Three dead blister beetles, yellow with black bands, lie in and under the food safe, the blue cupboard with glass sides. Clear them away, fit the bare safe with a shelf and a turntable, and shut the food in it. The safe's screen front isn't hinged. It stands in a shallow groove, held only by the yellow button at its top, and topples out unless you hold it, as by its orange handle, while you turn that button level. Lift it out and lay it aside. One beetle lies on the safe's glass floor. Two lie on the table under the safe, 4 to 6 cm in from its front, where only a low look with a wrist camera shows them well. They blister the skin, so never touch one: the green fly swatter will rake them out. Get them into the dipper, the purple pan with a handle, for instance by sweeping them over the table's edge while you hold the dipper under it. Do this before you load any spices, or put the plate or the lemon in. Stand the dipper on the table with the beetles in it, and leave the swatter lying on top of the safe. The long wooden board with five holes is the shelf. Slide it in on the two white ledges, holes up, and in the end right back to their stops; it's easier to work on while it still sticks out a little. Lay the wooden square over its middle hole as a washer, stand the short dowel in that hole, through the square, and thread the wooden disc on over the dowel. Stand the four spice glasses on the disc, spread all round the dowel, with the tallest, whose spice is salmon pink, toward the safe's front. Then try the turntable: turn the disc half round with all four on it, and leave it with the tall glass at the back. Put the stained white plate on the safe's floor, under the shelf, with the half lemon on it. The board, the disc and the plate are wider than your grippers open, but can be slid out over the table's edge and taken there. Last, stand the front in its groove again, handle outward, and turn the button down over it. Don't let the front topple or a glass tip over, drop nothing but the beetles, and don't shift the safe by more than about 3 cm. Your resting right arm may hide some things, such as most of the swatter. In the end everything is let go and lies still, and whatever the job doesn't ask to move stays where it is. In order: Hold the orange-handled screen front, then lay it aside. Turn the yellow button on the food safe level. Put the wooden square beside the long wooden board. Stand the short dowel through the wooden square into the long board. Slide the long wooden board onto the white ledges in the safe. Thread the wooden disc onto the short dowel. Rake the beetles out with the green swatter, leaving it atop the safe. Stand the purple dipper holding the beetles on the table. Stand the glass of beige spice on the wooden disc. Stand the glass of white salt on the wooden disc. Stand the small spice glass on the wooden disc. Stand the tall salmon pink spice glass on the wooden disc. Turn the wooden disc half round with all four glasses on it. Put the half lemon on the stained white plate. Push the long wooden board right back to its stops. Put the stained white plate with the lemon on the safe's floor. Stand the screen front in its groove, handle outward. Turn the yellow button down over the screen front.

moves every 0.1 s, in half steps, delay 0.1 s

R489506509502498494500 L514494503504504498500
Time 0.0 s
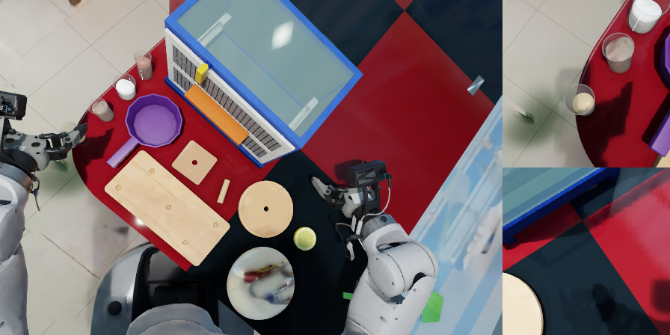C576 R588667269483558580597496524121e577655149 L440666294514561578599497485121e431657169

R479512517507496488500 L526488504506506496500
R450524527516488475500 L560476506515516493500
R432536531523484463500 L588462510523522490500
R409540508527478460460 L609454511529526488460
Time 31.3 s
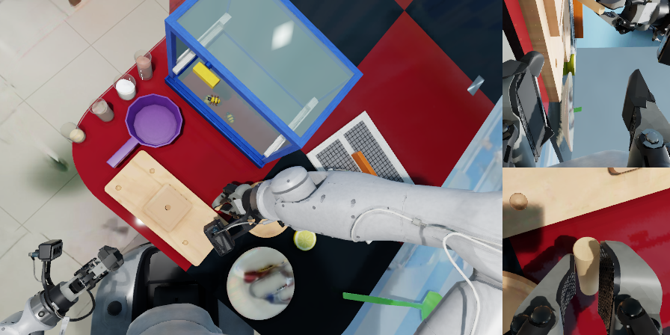C576 R523692249446584495453475585014e597573237 L468697223578498562499400498046e430640129

R464476498467546536490
R456482495471546536490
R454488495473546536490
R451496487473546538490
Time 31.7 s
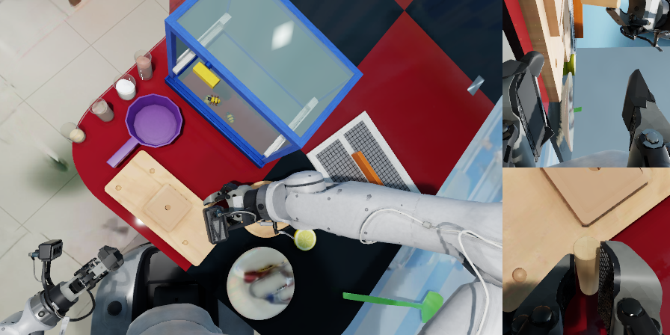C576 R516689248428569499484485597014e604581233 L468697223578498562499400498046e430640129

R449504484475546538490
R461510483482534529490
R473510484487522519490
R484504493493512510490e483508513
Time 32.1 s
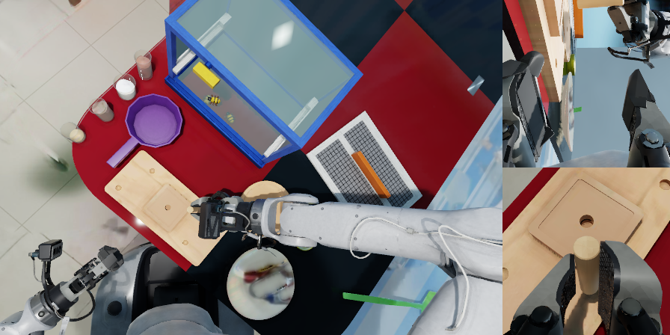C576 R507690245416552512512498599014e608592232 L468697223578498562499400498046e430640129

R494502500e483492515
R498500500
hold
hold
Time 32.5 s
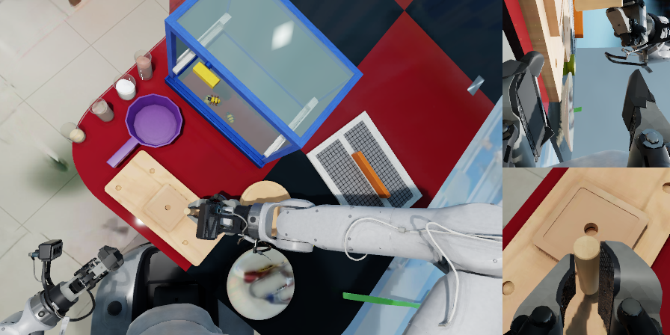C576 R506690245415550514516500599014e605593233 L468697223578498562499400498046e430640129

hold
R484500505
R468504506
R441510508e439506542
R427514509e421506549
R440516502
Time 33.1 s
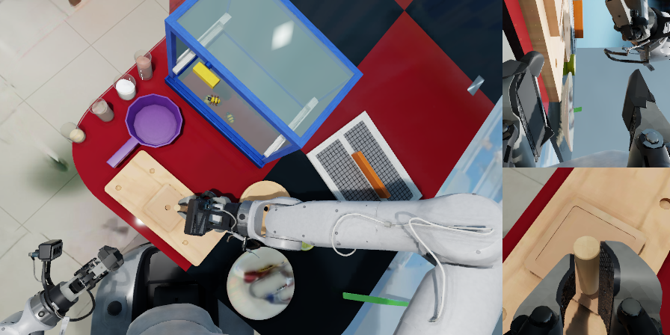C576 R496692247415550515517500598014e599595238 L468697223578498562499400498046e430640129

R464518500
R484514501
R490508501e459486519
R494506502e454480521
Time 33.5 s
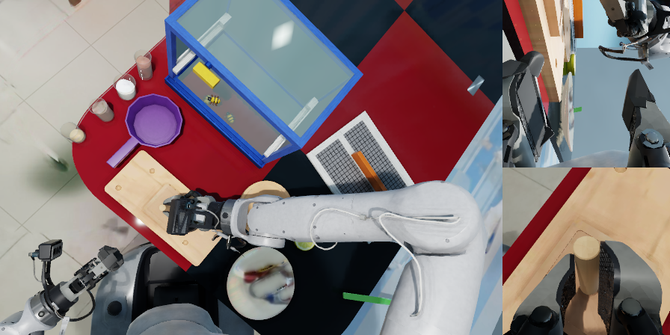C576 R492694247415550514517500599014e592597242 L468697223578498562499400498046e430640129

R498510500
R502510502
R506510502e477492508
R504506500e479490509
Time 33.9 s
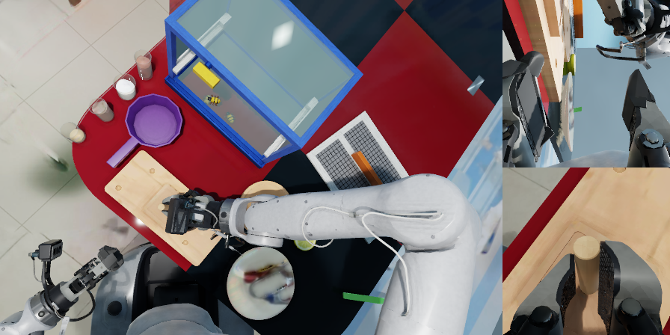C576 R492696247415550514516500599014e586595244 L468697223578498562499400498046e430640129

R502504500
hold
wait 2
R500504502
R500508502500498498490
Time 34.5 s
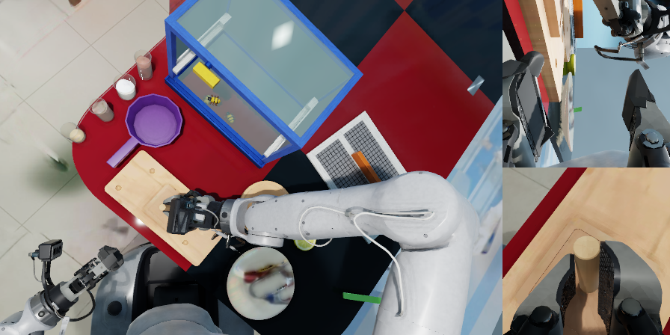C576 R492696247415550514516500599014e583594245 L468697223578498562499400498046e430640129

R498508500e475494508
R496506500e469492510
R496506498
R500508500
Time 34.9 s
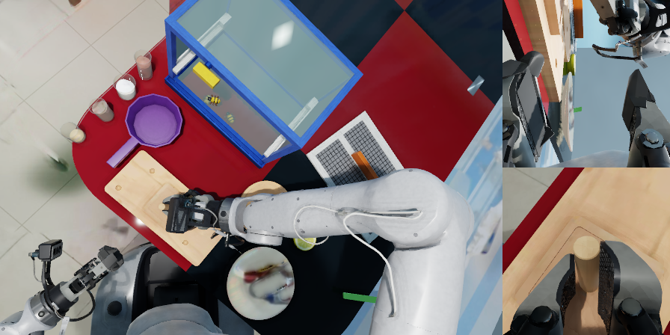C576 R491697247415551513515500599014e580593246 L468697223578498562499400498046e430640129

R504508500502500506490
R506508498501500512490e486516503
R508506497501502514490e484518503
R508508497501500512490
